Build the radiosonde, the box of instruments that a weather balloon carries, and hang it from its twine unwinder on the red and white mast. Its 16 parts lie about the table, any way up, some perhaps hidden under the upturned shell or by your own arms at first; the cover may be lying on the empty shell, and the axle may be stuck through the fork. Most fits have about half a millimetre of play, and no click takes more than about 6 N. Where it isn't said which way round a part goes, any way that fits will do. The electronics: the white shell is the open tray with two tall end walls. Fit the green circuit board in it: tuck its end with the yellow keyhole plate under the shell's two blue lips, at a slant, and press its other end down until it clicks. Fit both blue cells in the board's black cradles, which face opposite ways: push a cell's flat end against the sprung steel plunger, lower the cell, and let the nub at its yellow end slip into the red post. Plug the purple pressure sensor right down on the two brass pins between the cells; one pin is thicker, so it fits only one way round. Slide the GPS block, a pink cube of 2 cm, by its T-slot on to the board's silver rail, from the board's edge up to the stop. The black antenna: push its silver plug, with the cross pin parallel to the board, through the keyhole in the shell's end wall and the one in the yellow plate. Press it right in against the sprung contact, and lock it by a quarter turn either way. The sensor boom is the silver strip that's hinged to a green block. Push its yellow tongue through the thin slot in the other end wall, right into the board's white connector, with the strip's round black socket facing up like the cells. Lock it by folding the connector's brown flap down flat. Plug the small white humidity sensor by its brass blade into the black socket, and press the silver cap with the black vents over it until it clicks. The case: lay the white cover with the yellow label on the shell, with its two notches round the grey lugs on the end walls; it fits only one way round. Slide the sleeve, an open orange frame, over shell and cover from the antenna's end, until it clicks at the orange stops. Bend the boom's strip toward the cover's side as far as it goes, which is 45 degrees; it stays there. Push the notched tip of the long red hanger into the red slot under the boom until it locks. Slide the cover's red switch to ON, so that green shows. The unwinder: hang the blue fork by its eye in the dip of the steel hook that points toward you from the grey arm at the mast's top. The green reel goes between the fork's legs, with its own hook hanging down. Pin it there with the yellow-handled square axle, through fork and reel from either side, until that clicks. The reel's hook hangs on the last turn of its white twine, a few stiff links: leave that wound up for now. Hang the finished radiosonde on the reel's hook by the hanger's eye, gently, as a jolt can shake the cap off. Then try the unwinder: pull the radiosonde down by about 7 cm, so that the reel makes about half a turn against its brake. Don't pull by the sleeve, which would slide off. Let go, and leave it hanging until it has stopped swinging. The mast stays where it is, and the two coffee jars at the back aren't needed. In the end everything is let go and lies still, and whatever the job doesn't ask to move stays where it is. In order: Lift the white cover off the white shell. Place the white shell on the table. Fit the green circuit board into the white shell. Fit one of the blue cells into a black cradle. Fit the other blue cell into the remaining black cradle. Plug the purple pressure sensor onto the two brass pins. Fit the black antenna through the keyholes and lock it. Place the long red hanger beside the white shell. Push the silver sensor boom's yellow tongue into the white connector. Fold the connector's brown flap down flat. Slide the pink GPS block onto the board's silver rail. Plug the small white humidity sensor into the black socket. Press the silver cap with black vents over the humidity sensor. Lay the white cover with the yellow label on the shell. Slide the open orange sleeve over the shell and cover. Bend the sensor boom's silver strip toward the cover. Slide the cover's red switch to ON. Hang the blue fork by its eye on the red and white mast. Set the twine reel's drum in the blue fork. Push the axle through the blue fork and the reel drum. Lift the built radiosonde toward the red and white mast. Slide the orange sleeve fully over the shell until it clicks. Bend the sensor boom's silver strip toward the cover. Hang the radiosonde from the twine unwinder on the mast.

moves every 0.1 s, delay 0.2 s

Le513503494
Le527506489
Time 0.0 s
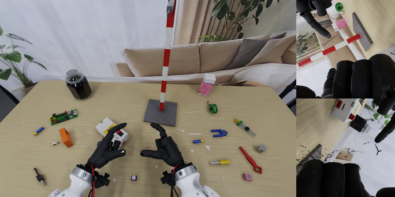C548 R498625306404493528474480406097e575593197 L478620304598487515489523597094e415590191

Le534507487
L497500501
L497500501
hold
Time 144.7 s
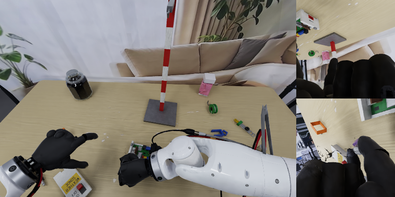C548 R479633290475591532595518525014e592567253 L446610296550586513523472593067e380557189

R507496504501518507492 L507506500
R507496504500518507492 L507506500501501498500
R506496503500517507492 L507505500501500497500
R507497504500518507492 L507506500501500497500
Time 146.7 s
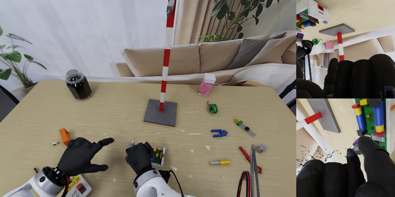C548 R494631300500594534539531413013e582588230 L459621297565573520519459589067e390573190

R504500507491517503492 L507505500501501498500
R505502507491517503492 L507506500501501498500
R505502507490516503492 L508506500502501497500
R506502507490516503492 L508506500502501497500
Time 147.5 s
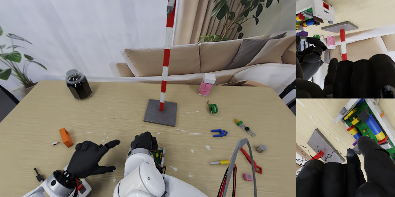C548 R499634303502600504492504400013e565593232 L464625297570567522517453587067e395578191

R501508503 L503502500
R500507502 L502502500500500499500
R500507502 L503501500
R499507501500501500492 L503502500
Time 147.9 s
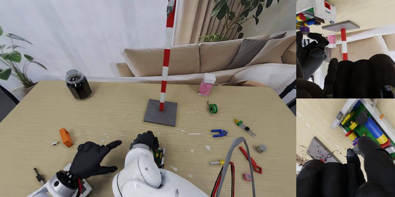C548 R499638305501600500486500401013e562594232 L466626297572566523517452586067e396580192

R499507501e494502495 L502502500501501499500
R499505501 L501501500
R500503501
R500500502
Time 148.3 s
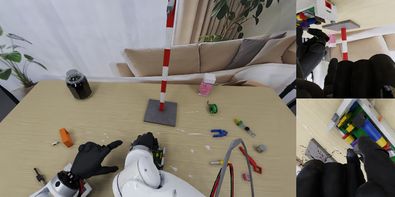C548 R499641304501600500485500401013e561594231 L466626297572565523516452586067e397580192

R500499502
R500499502
R500499502
hold
hold
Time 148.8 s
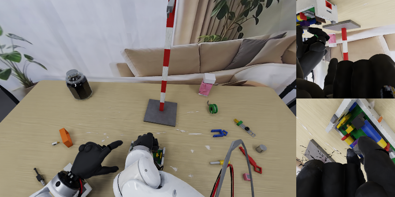C548 R499641305501600500485500401013e561594231 L466626297573565523516451586067e397580192

hold
R500501500501500500492
R500502500502501501492
R500504499
R500504499
R500505499
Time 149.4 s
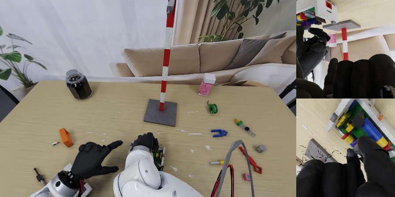C548 R499641305500600501484501401013e561595230 L466626297573565523516451586067e397580192

R500506499
R500504499
R500500500
hold
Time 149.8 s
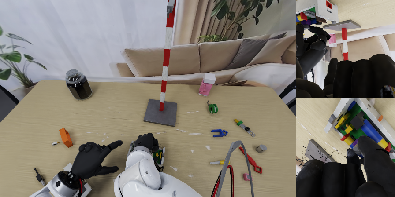C548 R499642305500600502484502401013e561595230 L466626297573565523516451586067e397580192

hold
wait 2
R500499501501500500514
R500499501501500500509
R500499500500500500506
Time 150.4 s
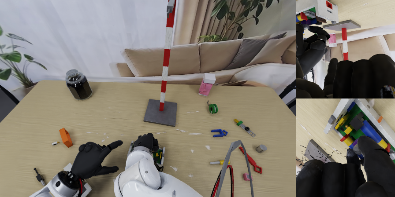C548 R499643305500600502484502401013e561595230 L466626297573565523516451586067e397580192

hold
R500499500500500500507
R500498500500500500507
R501490500
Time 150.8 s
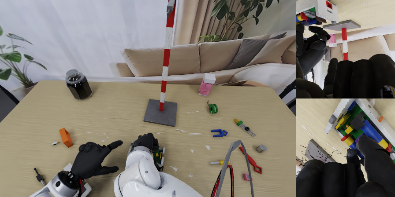C548 R499642305500600502484502401016e561595230 L466626297573565523516451586067e397580192

R502483499
R493482502501500501523
R484484504501500501523
R487490503500500500512
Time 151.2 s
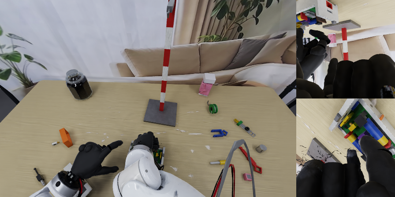C548 R500639305501600501484501401019e561594231 L466626297573565523516451586067e397580192

R495497501
hold
hold
hold
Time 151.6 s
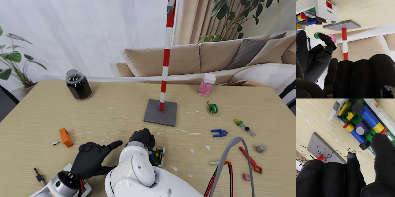C548 R496635306500600502484502401041e558594233 L466626297573565523516451586067e398581192

Le512506492
Le523512484
L498501501e530513482
L498501501e532513483
L498501500e537513483
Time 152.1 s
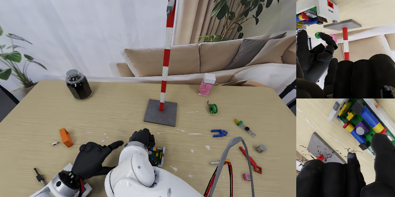C548 R496635306500600502484502401041e558594233 L467626297573565523517451586067e403583189

L498502499e541514483
L497502499e544513485
L497503499e546512487
L497503498
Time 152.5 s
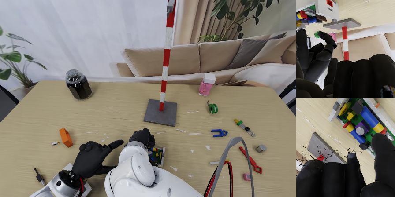C548 R496635306500600502484502401041e558594233 L467626298573564523517450585067e413587185

L498504498
L500504497
L500502498
L499502499
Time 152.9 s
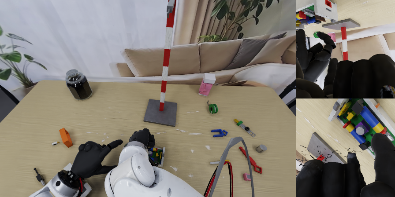C548 R496635306500600502484502401041e558594233 L467626298573564523516451586067e420589183

hold
hold
hold
L486499503500501505460
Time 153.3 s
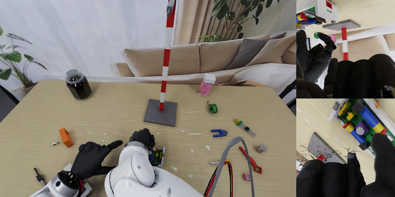C548 R496635306500600502484502401041e558594233 L467626298573565523516451586067e422590182

L471497506501502510460
L462494509502503512479
L477495506501502508500
L477497503501502508500
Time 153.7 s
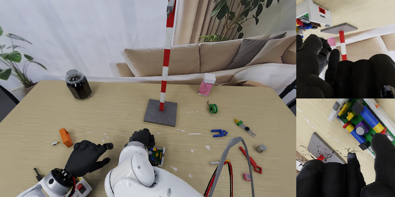C548 R496635306500600502484502401041e558594233 L459626299567571522522453585027e419589183

L471499501500503510500
L462500501500503513500
L477500501500502508500
L477501498500502508500
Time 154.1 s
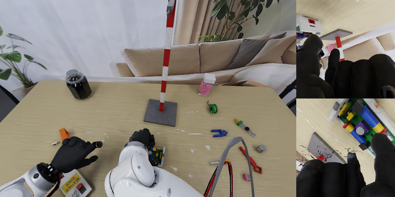C548 R496635306500600502484502401041e558594233 L448625300558579520531456584026e411586184

L470503495499504510500
L462504495499504513500
L463506493498503513500
L465507490497503512500
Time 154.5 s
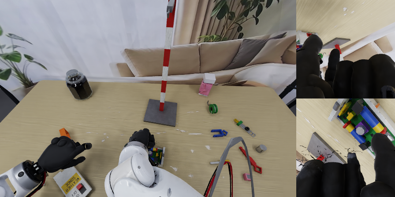C548 R496635306500600502484502401041e558594233 L437626299548586517540461583026e404583185

L465508488497504512500
L478505493499503507500
L479506491498502507500
L473509487497503510500
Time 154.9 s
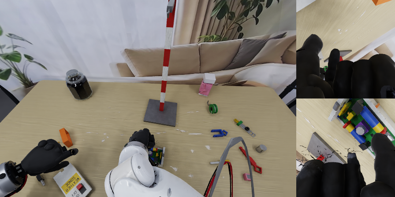C548 R496635306500600502484502401041e558594233 L424629295534593513550471582026e396576185

L466510485497503512500e480478498
L479506490498502507500e486484499
L481508488497502507500
L475510484497502509500
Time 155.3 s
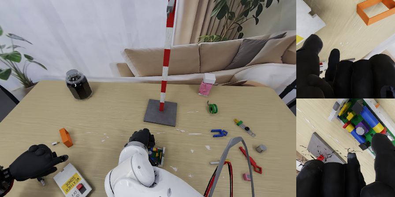C548 R496635306500600502484502401041e558594233 L414632291522597509556480580026e391571184

L471511483497502510500
L481508488498502506500
L485506490498502505500
L486507490498501505500
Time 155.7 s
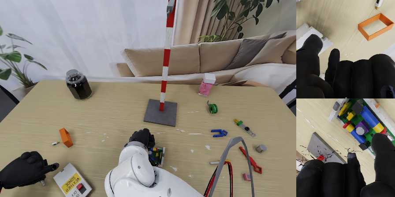C548 R496635306500600502484502401041e558594233 L405635285512599504560490579026e387566183

L486506490498501504500
L489505492498501503500
L491504494499501503500
L493503495500500503500
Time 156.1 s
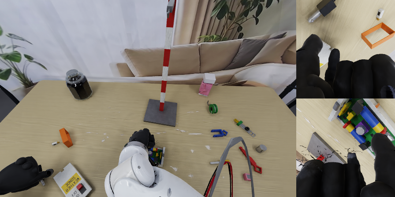C548 R496635306500600502484502401041e558594233 L400638281506600501562495578026e386563182

L494503495499500503500
L494503496
L495503496499501502500
L494503496
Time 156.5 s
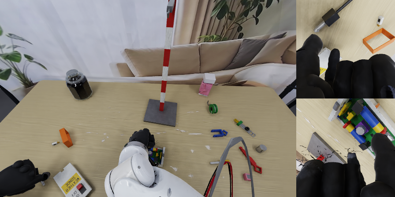C548 R496635306500600502484502401041e558594233 L397639279502600500562498578026e385562182

L496501498
L498500499
hold
hold
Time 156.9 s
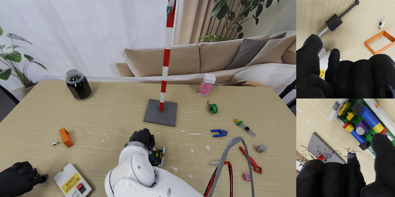C548 R496635306500600502484502401041e558594233 L395640278501600499563500578026e385561182

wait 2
L494507505501501500500
L490513509
L489515510500501500500
L492511508
L494509506
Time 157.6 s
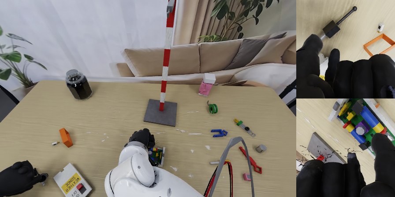C548 R496635306500600502484502401041e558594233 L393643280501600500564499577026e384562185

L496509505500501500500
L497508504
L496507504
L497506503
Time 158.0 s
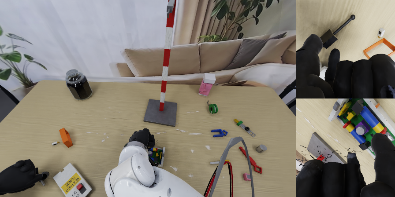C548 R496635306500600502484502401041e558594233 L390647282501600500565499576026e383563189

L497506503
L497505503
L498503502
hold
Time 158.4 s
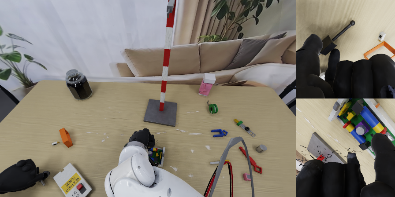C548 R496635306500600502484502401041e558594233 L389649283501600500565499576026e383565192

hold
hold
L500502500
L500503500
L501504500
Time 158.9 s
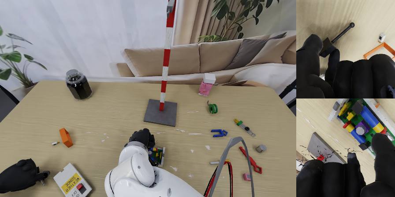C548 R496635306500600502484502401041e558594233 L389650284501600500565499576026e383565193

L501504500
L501502500
hold
hold
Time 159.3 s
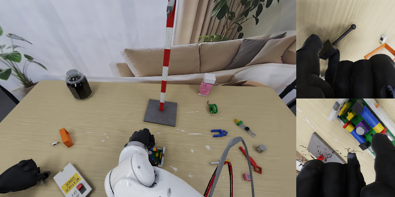C548 R496635306500600502484502401041e558594233 L389651284500600500565499576026e383565193

hold
L502502499500501500489
L504504498500501500489
L503503498500500500484
L501502499500500500489
L500501499500500500494
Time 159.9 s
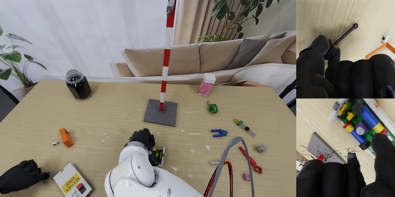C548 R496635306500600502484502401041e558594233 L390652283501600500565499576012e383566193

L500501499500500500494
L500501499500500500494
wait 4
L500486499
L500471499
L515464502500499500494
L531466502500498500494
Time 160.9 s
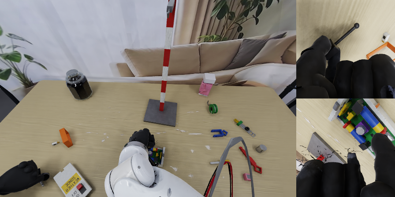C548 R496635306500600502484502401041e558594233 L390649283501600500565499576010e383565191

L540477500
L538486501501499499494
L538491500501498499494
L526493501
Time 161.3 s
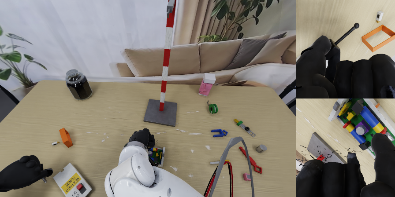C548 R496635306500600502484502401041e558594233 L401639283500600500563500577010e385563184

L526494501500499500494
L532495500500498500494
L541493501501498499494
L527495501
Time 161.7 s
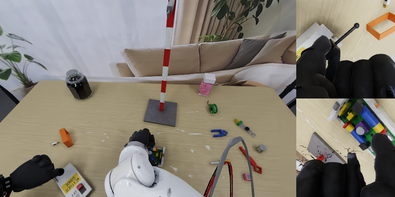C548 R496635306500600502484502401041e558594233 L412637283500600499561501579010e389566180

L527496502
L532498502500498499494e508508498
L540497501
L527497501
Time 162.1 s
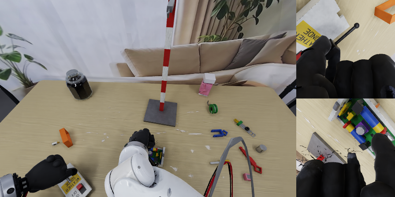C548 R496635306500600502484502401041e558594233 L424637282500600499559501581010e394570178

L526498502501499500494
L531500502
L541500501501498499495
L526499502
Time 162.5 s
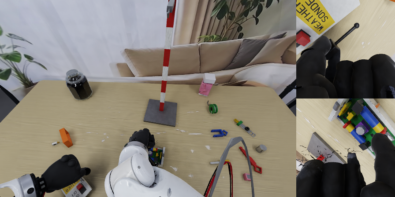C548 R496635306500600502484502401041e558594233 L435637282500600499557501582010e398573177

L527500501
L531503502500498500495
L540503501
L526500502
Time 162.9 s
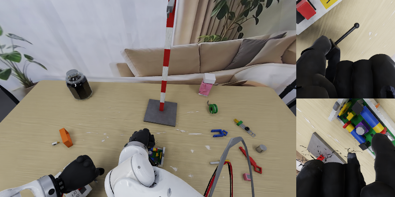C548 R496635306500600502484502401041e558594233 L447638282499600499555501584010e403578177

L525502501501499499495
L530506502501497500495
L536507500
L525504501
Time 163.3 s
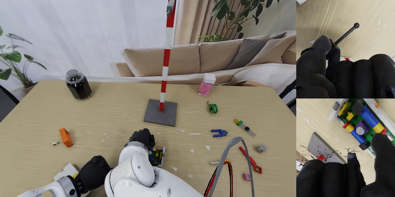C548 R496635306500600502484502401041e558594233 L459640282500600499553501585010e409582178

L515509501
L509513501500499500495
L508514500
L506511501
